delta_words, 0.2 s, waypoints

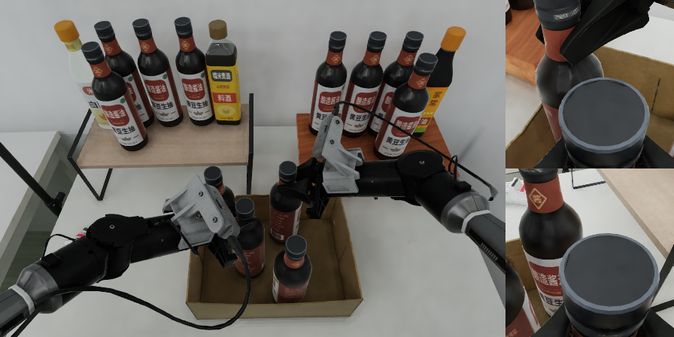R 48 491 344, -84 46 29, 34 1 94, 29. L -32 489 272, 78 46 43, 49 0 -87, 28. Camera 708, -3 79 61, 100 4 0

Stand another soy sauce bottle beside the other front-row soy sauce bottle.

R right 21 up 84 away 5 tipaway 6 cw 16 tipleft 2 close 16 L left 7 up 65 away 8 tipaway 4 ccw 8 tipright 3 close 15
